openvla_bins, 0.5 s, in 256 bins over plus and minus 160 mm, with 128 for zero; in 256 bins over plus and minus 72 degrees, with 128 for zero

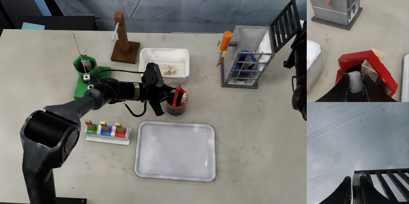R 410 -199 692, 21 -87 45, -19 42 89, 10. L 60 -30 858, 85 1 53, 26 86 -44, 15. Camera 850, -3 -44 -90

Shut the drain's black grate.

128 128 128 128 128 128 15 128 128 129 128 128 128 27
